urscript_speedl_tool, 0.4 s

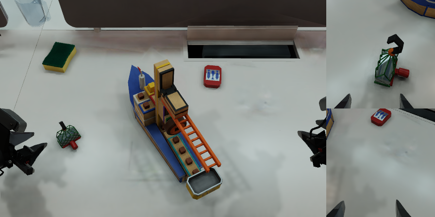R 307 531 317, -38 64 66, 86 -1 50, 51. L -309 647 354, 51 54 67, 80 -2 -60, 47. Camera 719, 0 82 57, 100 0 0

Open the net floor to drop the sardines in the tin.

speedl(in_tool([0.000, 0.000, 0.000, 0.00, 0.00, 0.00]), a=5) # right
rq_move(106) # right
speedl(in_tool([-0.008, -0.012, 0.015, -0.42, 0.08, 0.29]), a=5) # left
rq_move(122) # left
